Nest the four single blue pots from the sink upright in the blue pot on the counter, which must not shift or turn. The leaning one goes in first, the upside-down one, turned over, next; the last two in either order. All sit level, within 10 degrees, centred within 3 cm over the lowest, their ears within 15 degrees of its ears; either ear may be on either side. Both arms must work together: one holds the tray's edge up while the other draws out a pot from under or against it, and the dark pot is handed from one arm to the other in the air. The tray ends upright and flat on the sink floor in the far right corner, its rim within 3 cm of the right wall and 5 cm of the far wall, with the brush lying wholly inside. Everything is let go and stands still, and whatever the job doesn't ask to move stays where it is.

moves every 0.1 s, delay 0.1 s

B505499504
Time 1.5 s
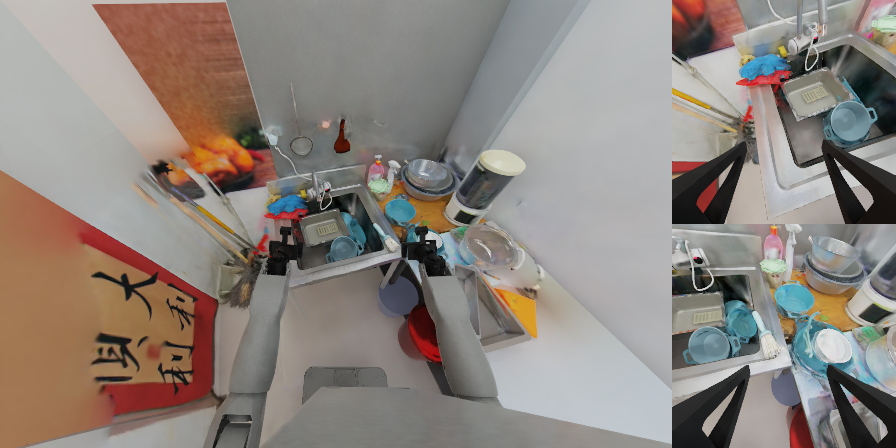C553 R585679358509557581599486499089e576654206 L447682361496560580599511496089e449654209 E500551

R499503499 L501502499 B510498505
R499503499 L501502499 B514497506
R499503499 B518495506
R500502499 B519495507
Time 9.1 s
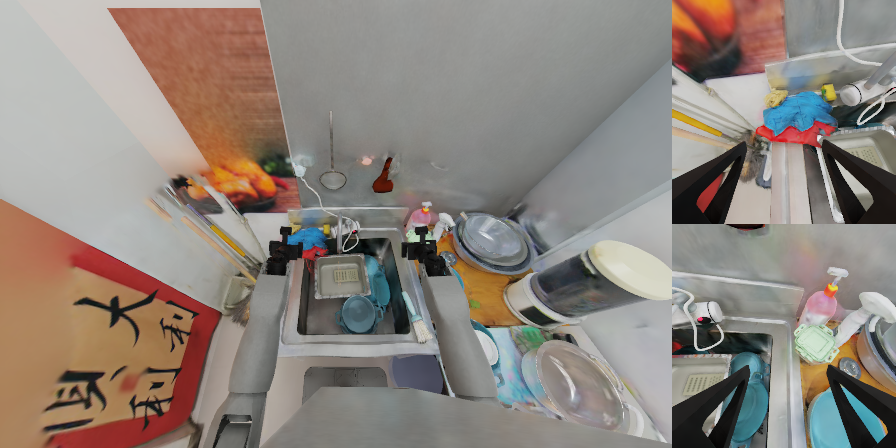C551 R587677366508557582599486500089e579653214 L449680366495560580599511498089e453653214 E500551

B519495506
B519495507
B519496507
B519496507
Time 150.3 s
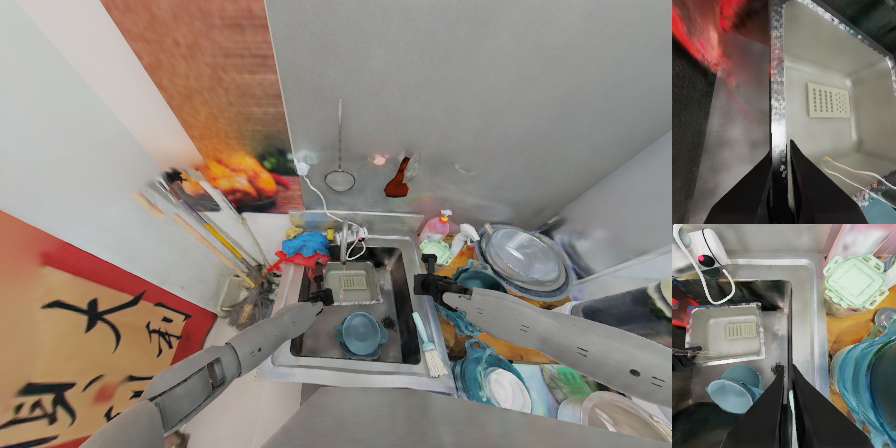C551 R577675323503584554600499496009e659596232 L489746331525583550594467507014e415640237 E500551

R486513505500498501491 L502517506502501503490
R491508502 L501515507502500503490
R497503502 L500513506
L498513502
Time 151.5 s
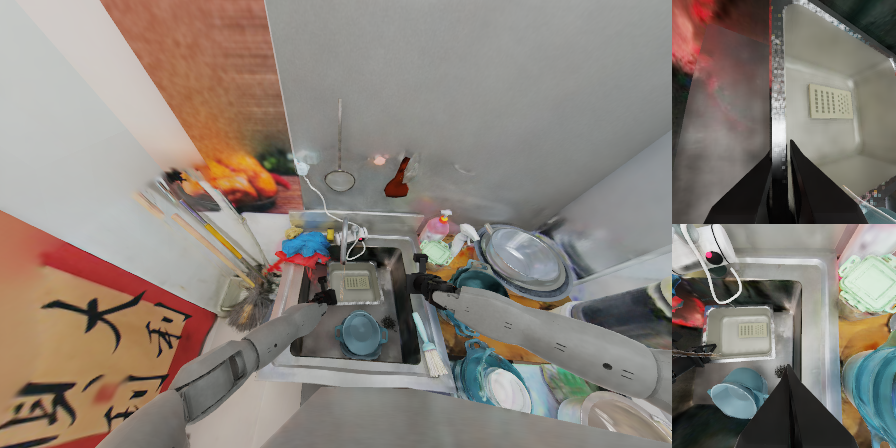C551 R572679324501584555600500499000e655601234 L494754335527580554594465503014e425643240 E500551

L490511493498500505490
L489511493498500505490
L490511493498500505490
L489511493498500505490
L490509494499500505490
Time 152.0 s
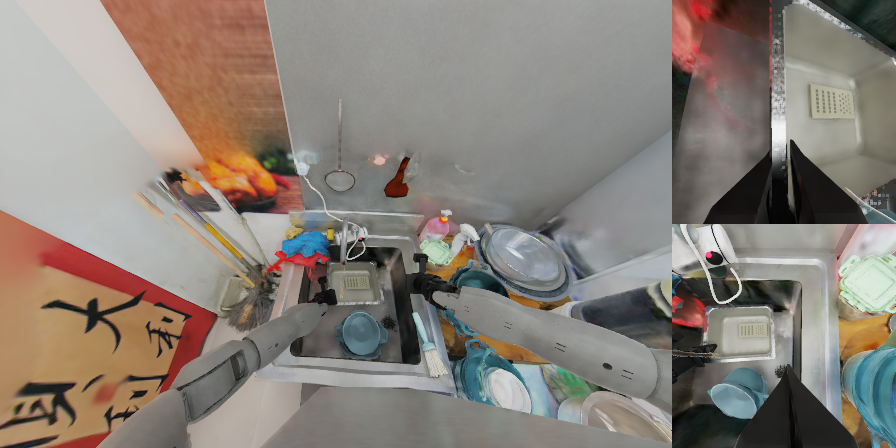C551 R572679324501584555600500499000e655601234 L493755335527580553594466504014e425643240 E500551

L493506496499500503490
L496505498
L496504498
L497503499
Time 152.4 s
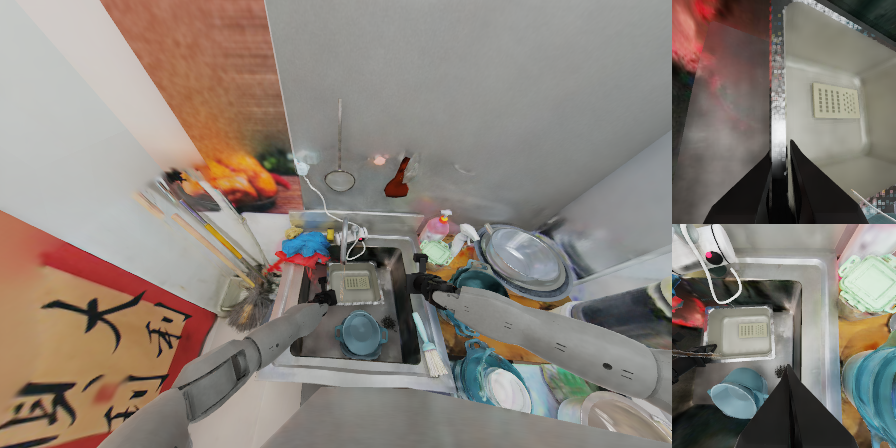C551 R572679324501584555600500499000e655601234 L493756335525581553595468504014e426643241 E500551

L497502499
L498502499
L498502499
L498501500
L499501500
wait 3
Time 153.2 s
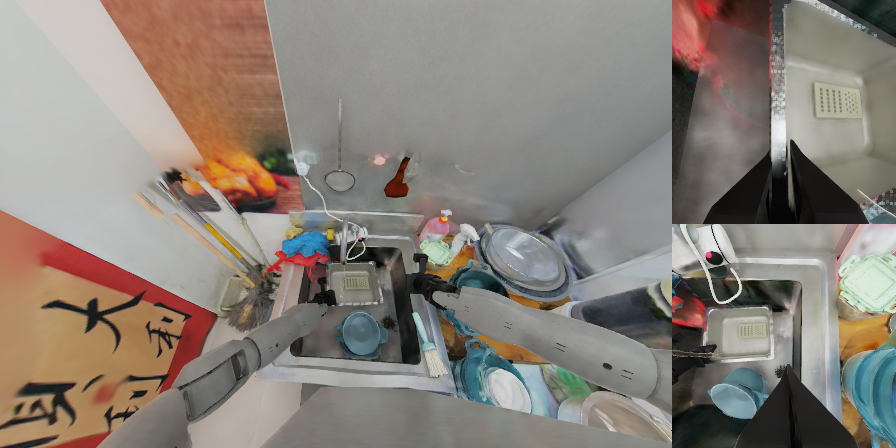C551 R572679324501584555600500499000e655601234 L492756335524581553595469504014e426643241 E500551

L501501500500500500504
hold
hold
hold
hold
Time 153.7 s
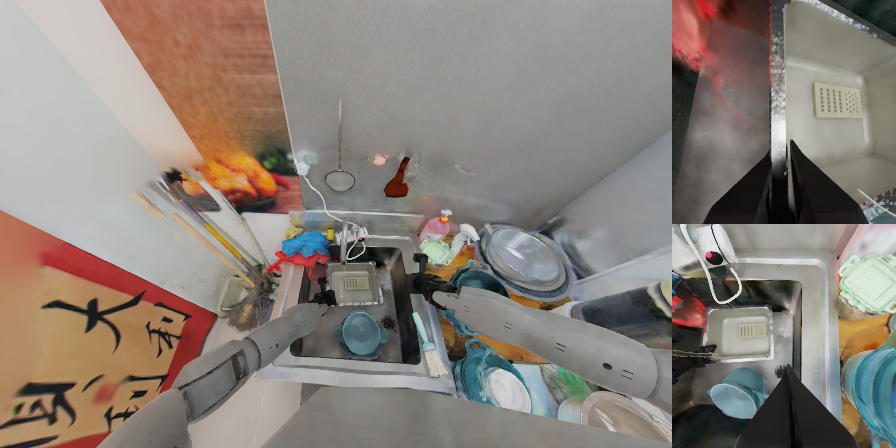C551 R572679324501584555600500499000e655601234 L492756334524582553595469504014e425643241 E500551

L501501500500500500514
L501501500500500500510
L503499501500500498506
L505498502
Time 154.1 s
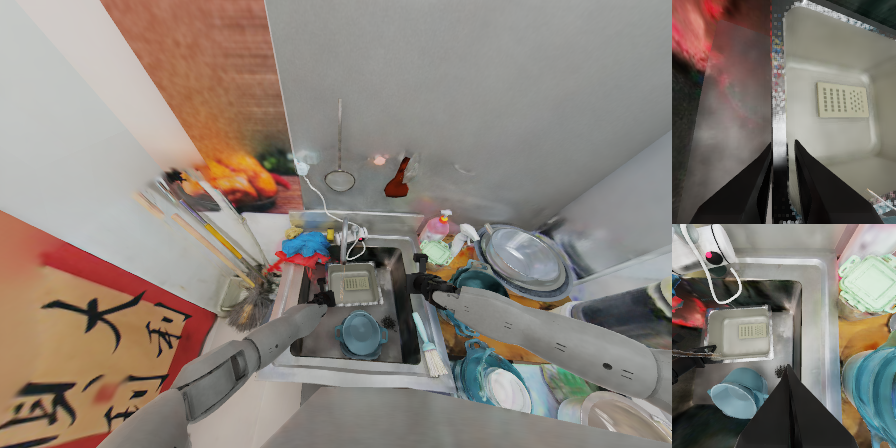C551 R572679324501584555600500499000e655601234 L490757334522582552596472504024e425643240 E500551

L504499502
L502500501
L502500500500500500516
L501500500500500500516
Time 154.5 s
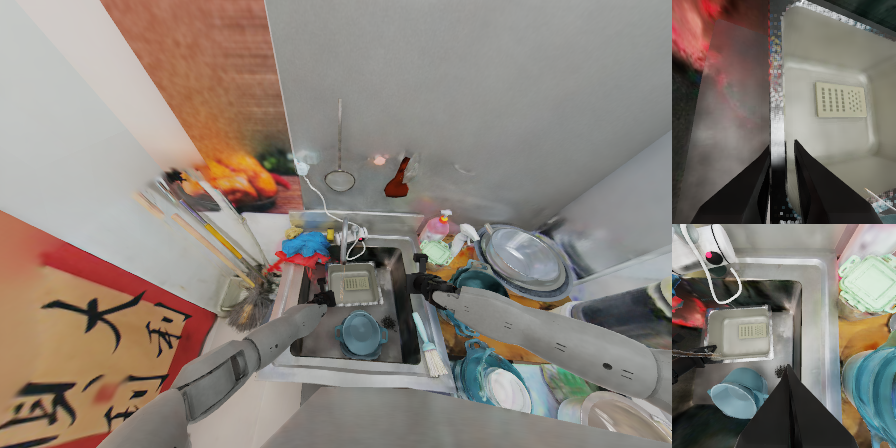C551 R572679324501584555600500499000e655601234 L491757334523582552596471504027e425643240 E500551

R499502501 L501495499500500501520
R499503501 L500492498500500503511
R494511504500499498500 L498486495500501506506
R490518506499499497500 L495482493500501507500
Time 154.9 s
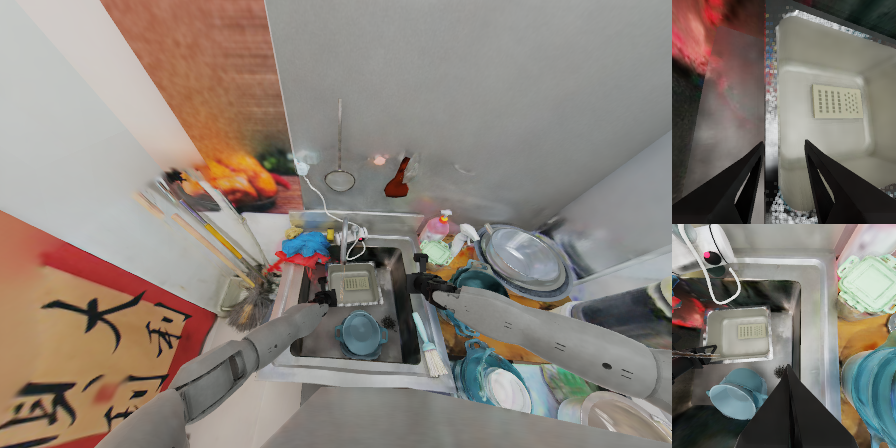C551 R573679325502584555600499499000e655602235 L491754334521582553596473504048e424642240 E500551

R482528508498499497500 L493477490501501507500
R478532509497499498500 L491476488500500508500
R480529509498499498500 L491480488500501507500
R480528510498499497500 L491478487500501506500
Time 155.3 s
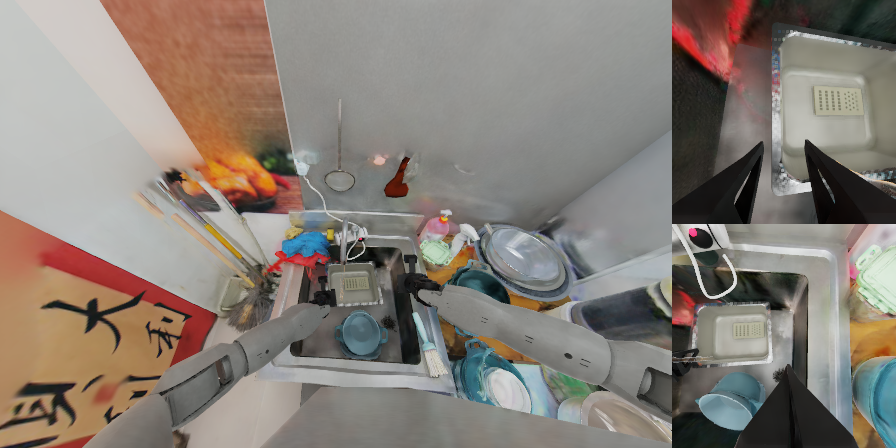C551 R568689328505585553600495500000e648609239 L489745331512584553598483505048e417640238 E500551

R481530511498499496500 L489474485500501507500e481496485
R480533512498499496500 L487471484500501507500e481496483
R483522507 L492484487500500504500
R484522507498499498500 L492483487500500504500
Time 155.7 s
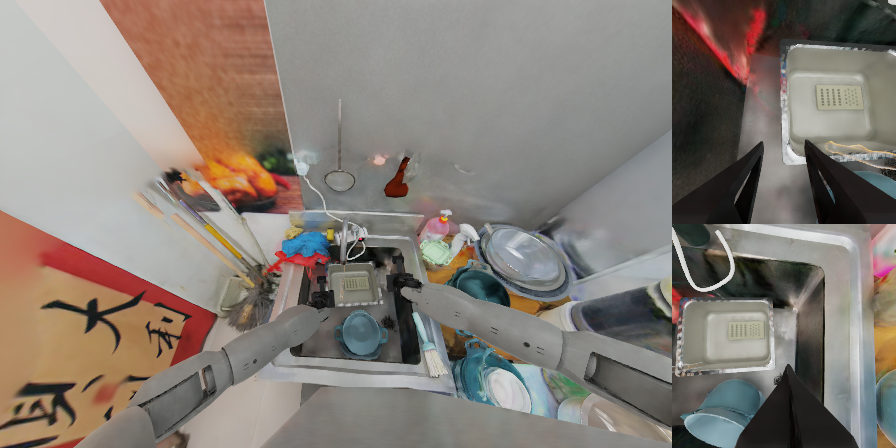C551 R562700333508586551599490501000e639617244 L485734326505584553600492504048e410638234 E500551

R485527509498499497500 L489476485500500505500
R483533513498499496500 L492467483501502504500
R482522506 L491480489500501503500
R481521506498499498500 L490480490e488497484
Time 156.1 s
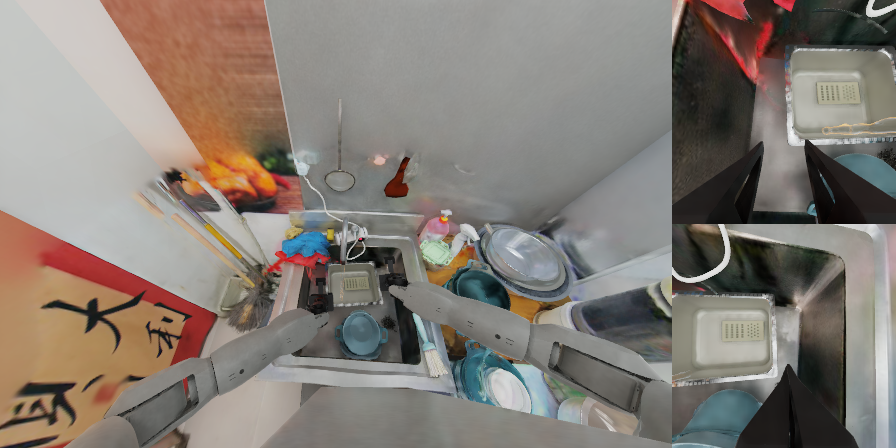C551 R557710336512586549599485502000e631623248 L483725320501585553600497503048e404636230 E500551

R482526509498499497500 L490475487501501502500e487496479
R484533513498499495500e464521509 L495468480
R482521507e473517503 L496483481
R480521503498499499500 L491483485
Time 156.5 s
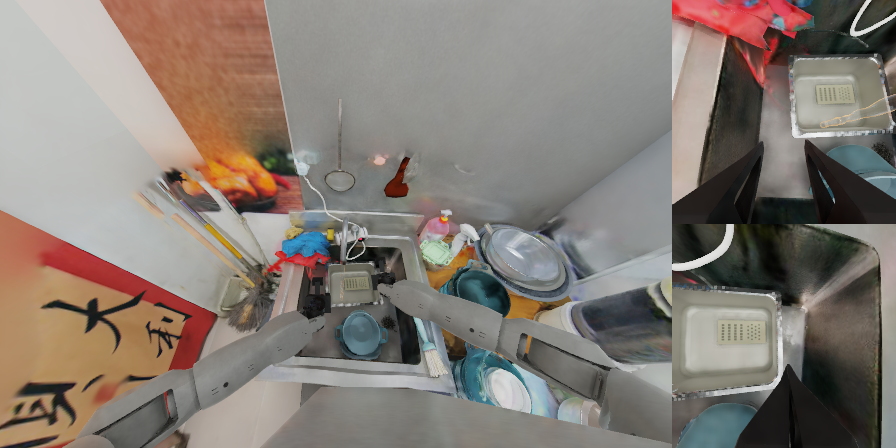C551 R553720341516587547598480504000e621628252 L481714316501584555600498502048e399633224 E500551

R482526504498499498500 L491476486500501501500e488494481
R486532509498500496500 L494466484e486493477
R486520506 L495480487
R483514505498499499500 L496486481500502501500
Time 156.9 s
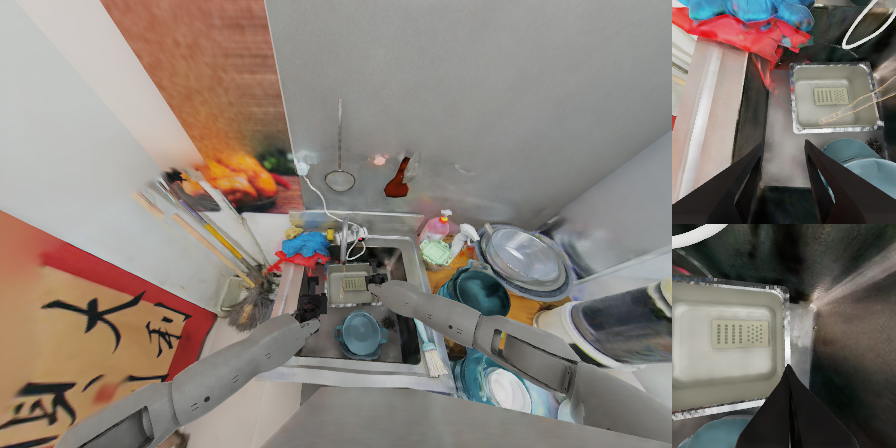C551 R548729343518587545597477504000e611633254 L477703313500583556600499502048e394630219 E500551

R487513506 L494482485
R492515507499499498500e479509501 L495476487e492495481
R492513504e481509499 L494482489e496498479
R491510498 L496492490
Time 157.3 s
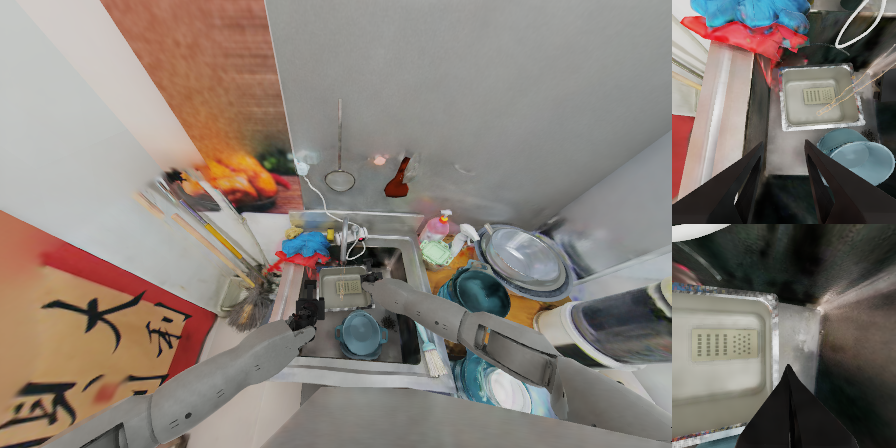C551 R544733346519587545597475506000e604635256 L475695308500583556600500500048e390628214 E500551

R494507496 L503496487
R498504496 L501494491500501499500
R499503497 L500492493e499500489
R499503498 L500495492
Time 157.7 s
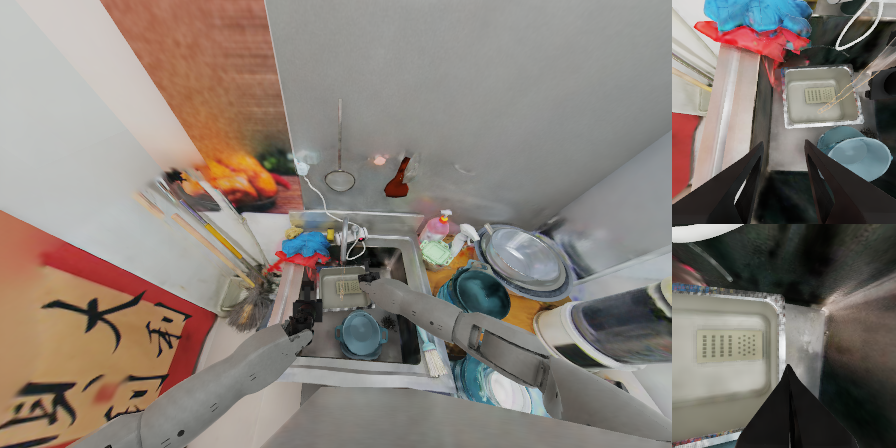C551 R542734346519587545597476507000e602636256 L475692305501583556600499500048e391628208 E500551

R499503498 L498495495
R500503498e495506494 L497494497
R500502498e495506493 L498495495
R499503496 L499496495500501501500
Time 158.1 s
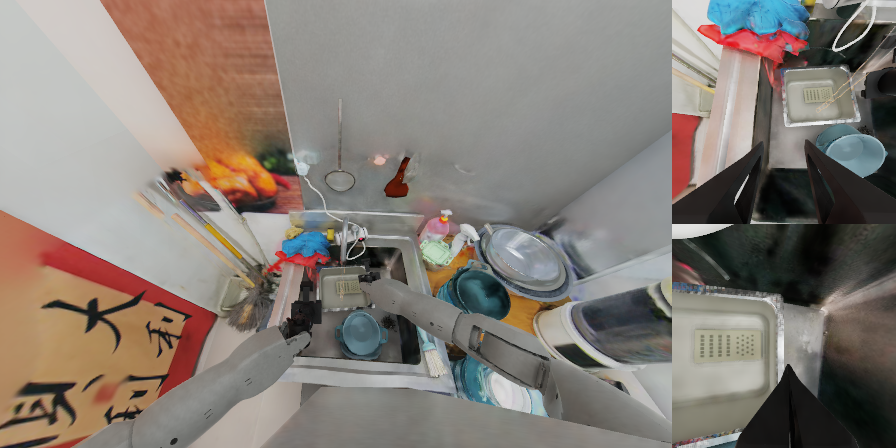C551 R543735346519587545597475506000e601637255 L474689304501583556600499500048e391628205 E500551

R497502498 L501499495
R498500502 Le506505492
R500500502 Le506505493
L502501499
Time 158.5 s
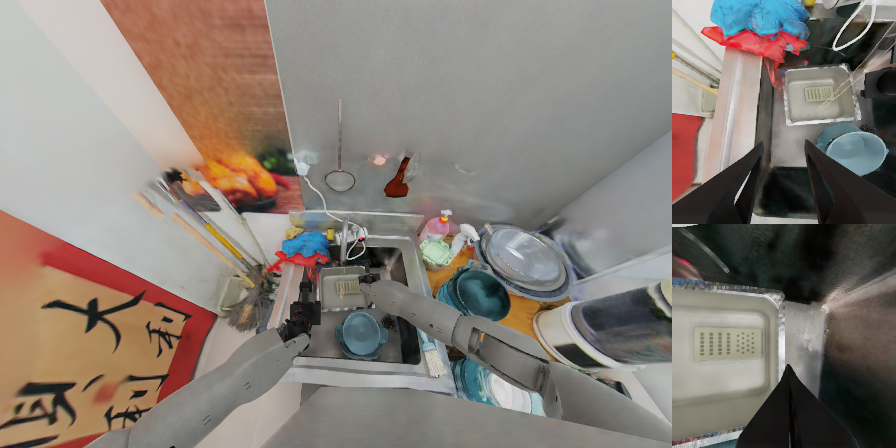C551 R542735345519588544597476507000e601637254 L473688303500582557600500499048e391628203 E500551

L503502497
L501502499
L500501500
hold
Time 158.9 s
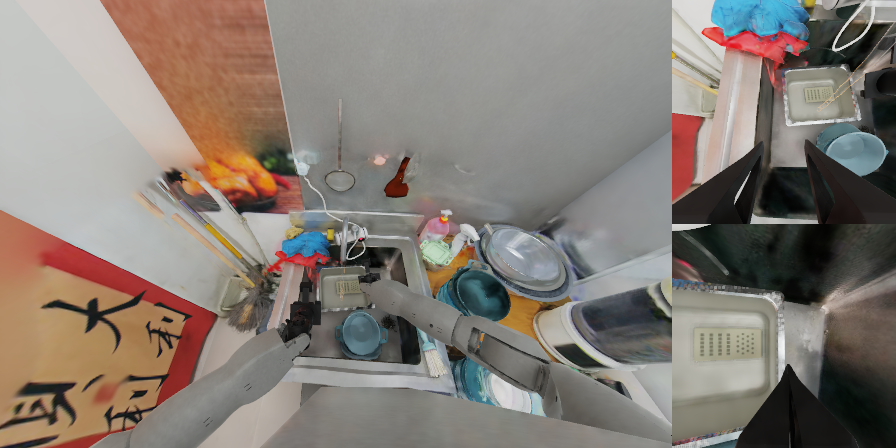C551 R542735345519588544597476507000e600638254 L474688303501582557600500499048e392629202 E500551

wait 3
R495508501500501499500
R491515502500503499500
R483523502501504500500
R478527502501504501500
R480530503501503500500
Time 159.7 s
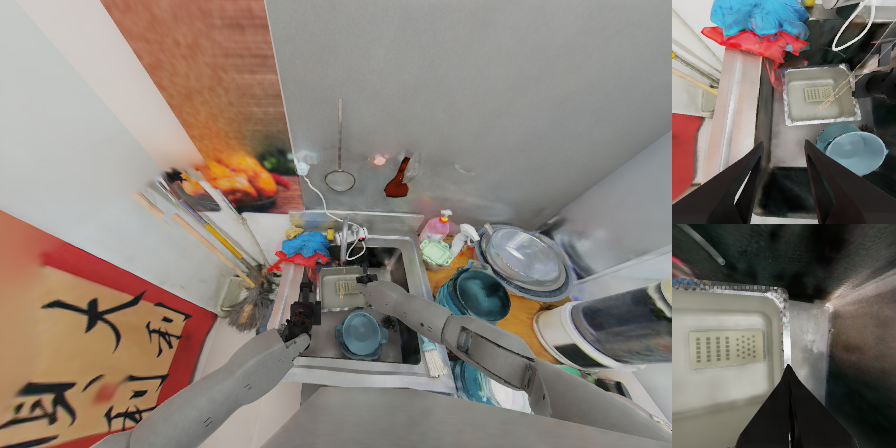C551 R540741346522587544597475502000e593639255 L474688303501583556600500499048e392629202 E500551

R483530504501502500500
R491528505e464506502
R497524508501502500500e468504503
R506519506500502499500
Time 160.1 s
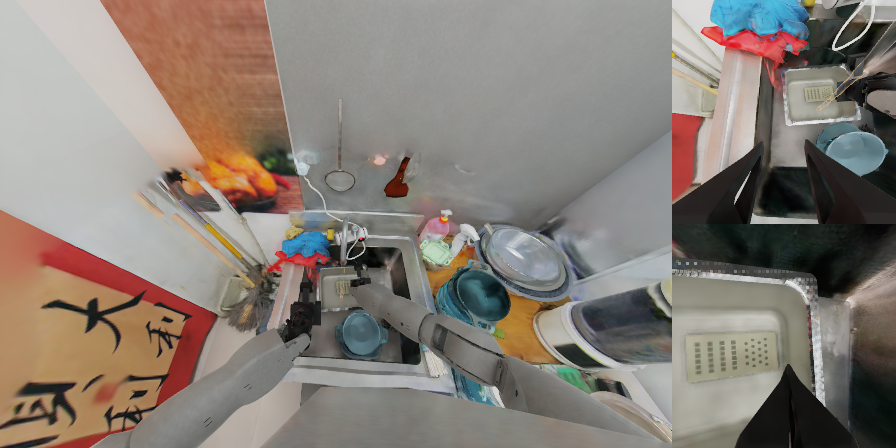C551 R535753348522587544597475500000e580642256 L474688303501583556600500499048e392629202 E500551

R510516505
R518509507500500498500
R525504509500501497500
R527501508500501496500
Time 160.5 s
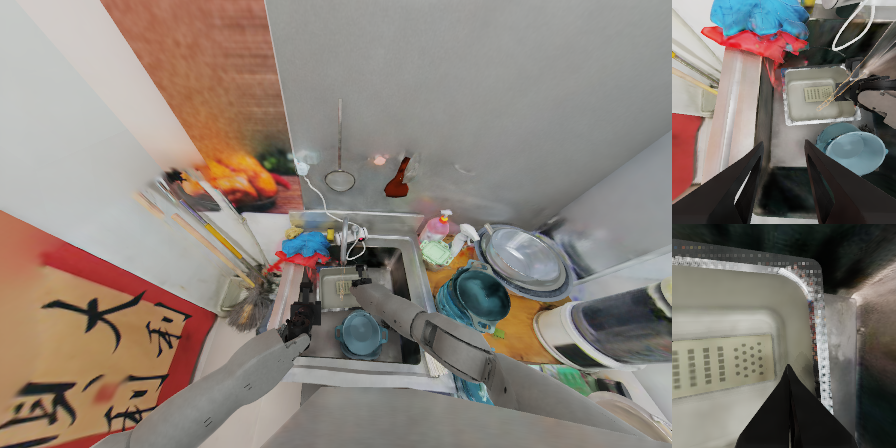C551 R538758349523587543597475499000e574642258 L474688303501583556600500499048e392629202 E500551

R530501507499501495500
R535501507499501494500
R539501507499501494500
R539501506500501494500
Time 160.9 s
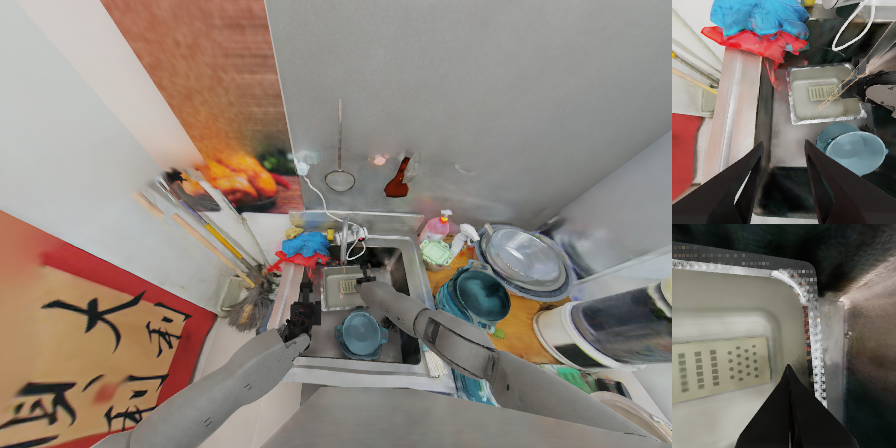C551 R545758351526587542596472499000e576641259 L474688303501583556600500499048e392629202 E500551

R538501506500501494500
R535501505499501494500
R533500505499500495500
R530499506499500495500
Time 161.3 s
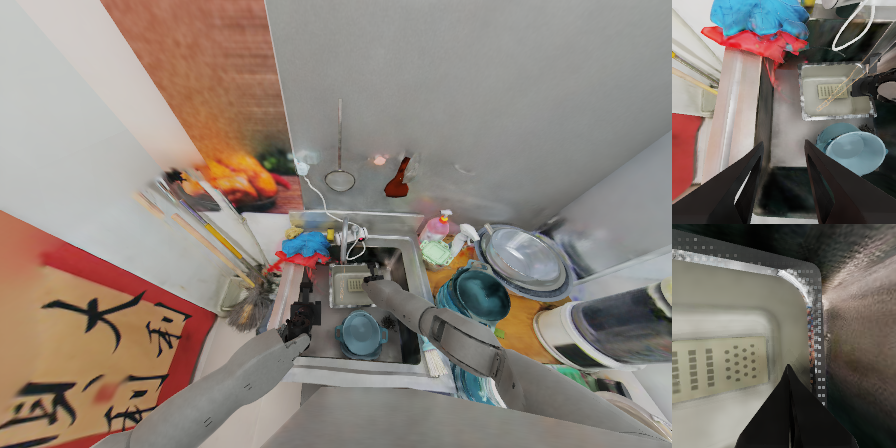C551 R557759353531586541594466499000e580640260 L474688303501583556600500499048e392629202 E500551

R530499506500501495500
R528500506500501495500
R523500505500501496500
R518500504500500497500
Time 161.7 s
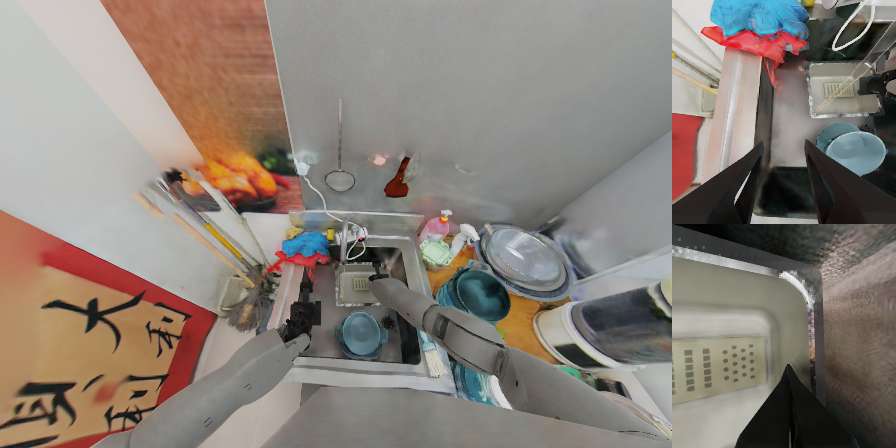C551 R565758354535585540593462499000e582639261 L474688303501583556600500499048e392629202 E500551

R516500503
R515500503500500497500
R516500503500501497500
R515500502
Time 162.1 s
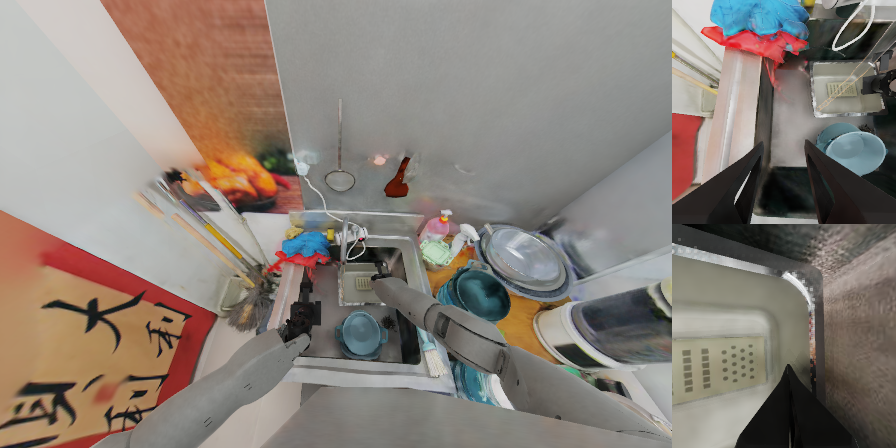C551 R568759355536584540592461499000e582638262 L474688303501583556600500499048e392629202 E500551

R513500502500501498500
R514500502499500497500
R514500502
R512500502
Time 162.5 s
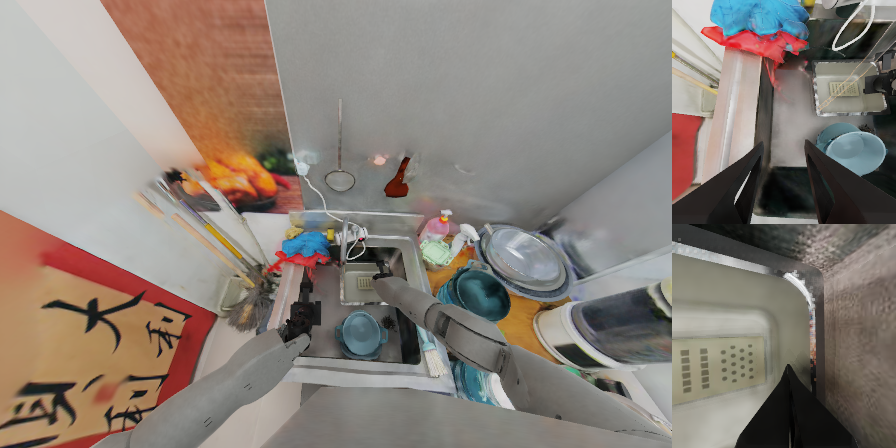C551 R571759355538584539591459500000e583638262 L474688303501583556600500499048e392629202 E500551

R508500502
R507500501
R507500501
R507500501
R506500501
R505500501
